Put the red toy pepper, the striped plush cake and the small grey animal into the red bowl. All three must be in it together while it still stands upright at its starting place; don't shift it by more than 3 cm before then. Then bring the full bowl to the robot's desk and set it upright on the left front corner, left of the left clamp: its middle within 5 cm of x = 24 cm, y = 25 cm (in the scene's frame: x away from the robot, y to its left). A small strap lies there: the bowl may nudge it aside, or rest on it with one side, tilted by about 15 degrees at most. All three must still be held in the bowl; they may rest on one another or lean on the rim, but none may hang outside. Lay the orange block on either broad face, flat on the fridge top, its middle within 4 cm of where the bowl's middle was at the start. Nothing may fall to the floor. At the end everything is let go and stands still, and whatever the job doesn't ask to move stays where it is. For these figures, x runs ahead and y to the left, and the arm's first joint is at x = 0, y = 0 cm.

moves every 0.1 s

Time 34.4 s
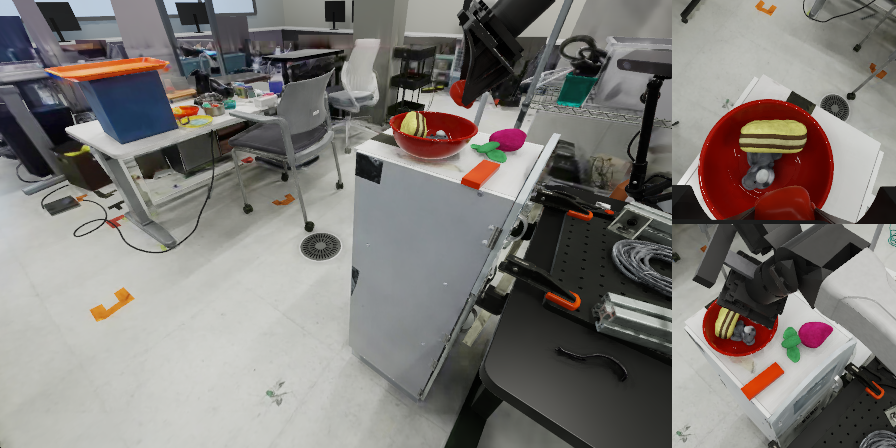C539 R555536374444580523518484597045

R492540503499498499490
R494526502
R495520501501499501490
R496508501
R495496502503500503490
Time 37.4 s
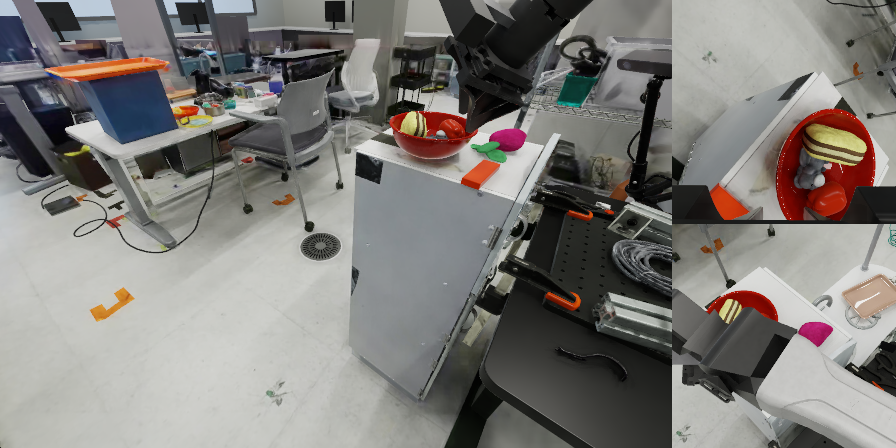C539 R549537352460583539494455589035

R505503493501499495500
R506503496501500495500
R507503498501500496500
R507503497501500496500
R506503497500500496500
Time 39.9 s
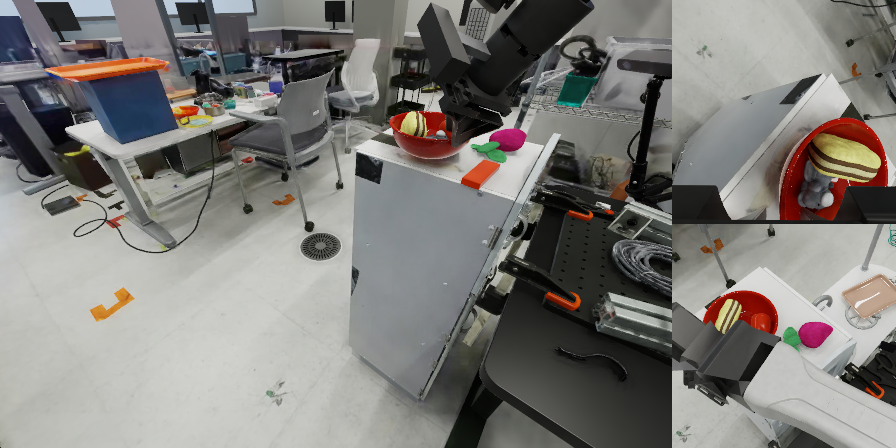C539 R547545355462583541492453588030

R497531512
R497530510498500498500
R498525508497500498500
R499523506497500498500
R500519505497500498500
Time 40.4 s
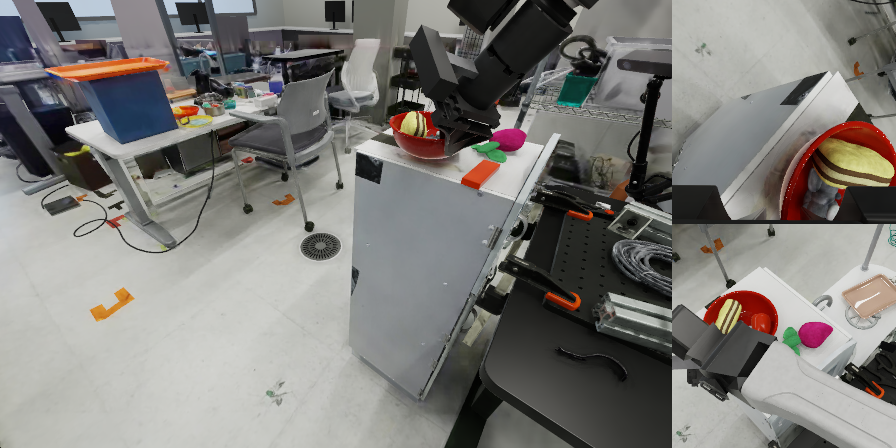C539 R546550357462583541492453588030

R500516504
R500515504
R501515504
R501513504498501499470
R501509502499501499470
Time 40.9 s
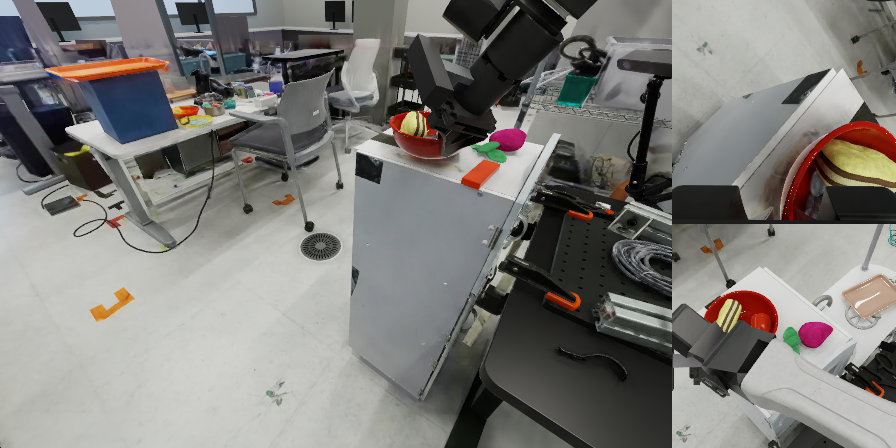C539 R546552358463584540492455589011

R503507499499500498483
R506506496498500497495
R508500495498500496495
R509494494497500495495
R507482495498500495495
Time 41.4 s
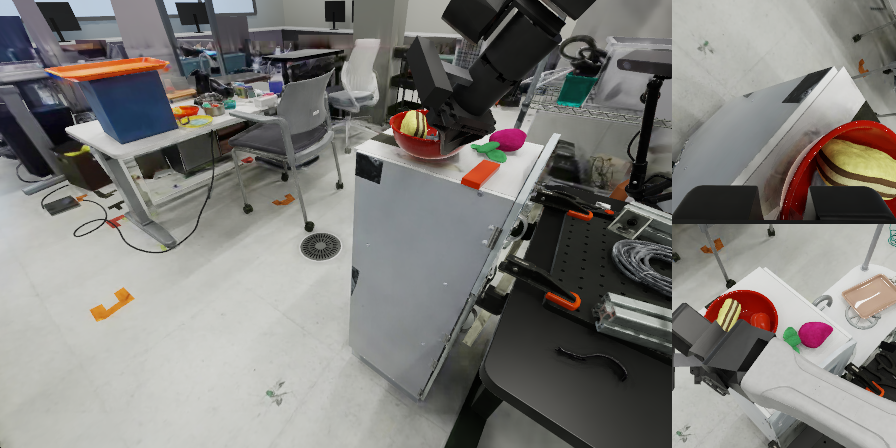C539 R547552358464585539491456589005

R505469497499500497495
R501462499501500500495
R500459500502500503495
R502471500
R504485499
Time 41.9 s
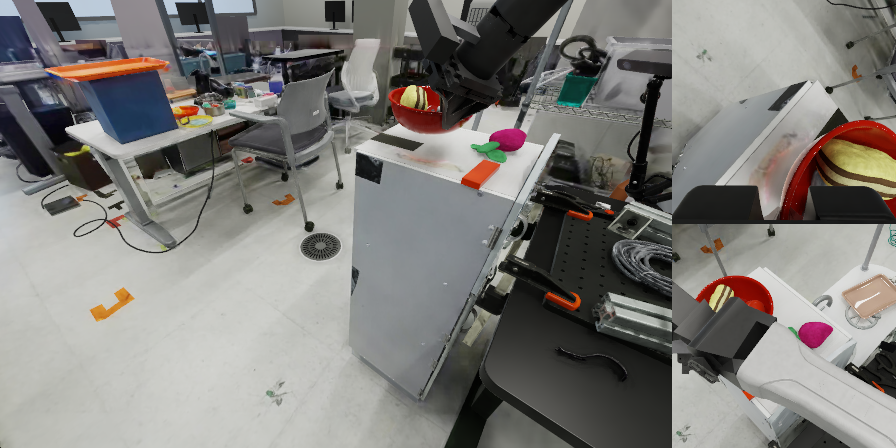C539 R545541358461583539492455589005

R506495498
R506497498
R504494499
R503492500
R502491500
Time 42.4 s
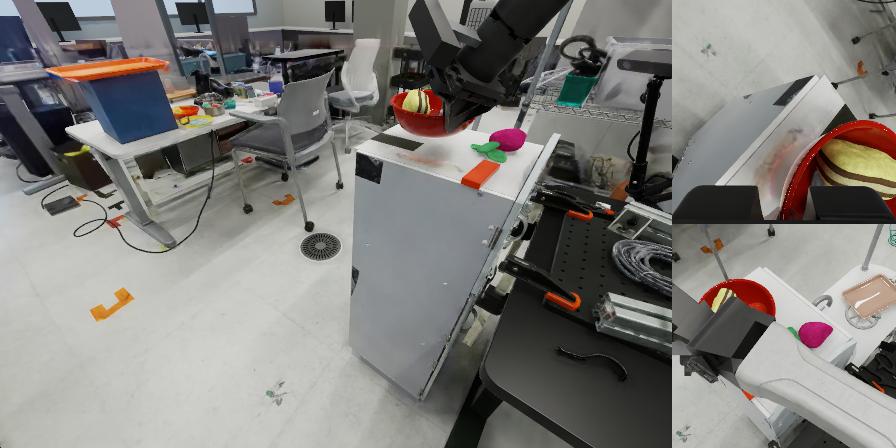C539 R546542358463585538491456589005

R501492501
R501494501
R501495501
R501495501
R501495501
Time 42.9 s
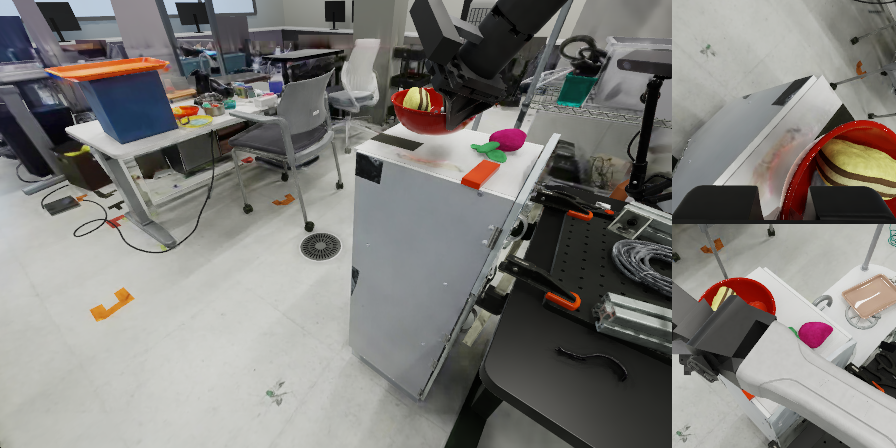C539 R546541358463585538491456589005

R501496501
R500497500
R500497500
R500497500
R500497500
R500497499
R500497499
R500498499
R500498499
R500498499
R500498499
R500498500
R498490487501498503495
R497482475502495506495
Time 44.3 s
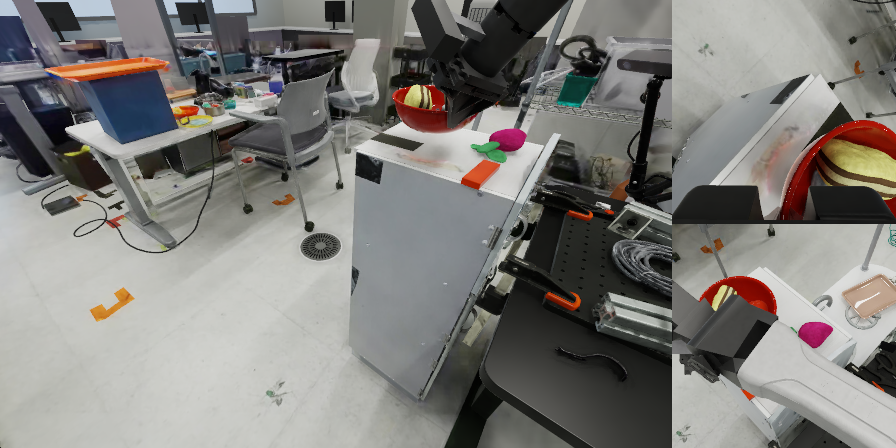C539 R547540357463585539491455589005

R500484463502493505495
R498487455501491504495
R497495454500491503495
R499503456500491502495
R503509457499492500495
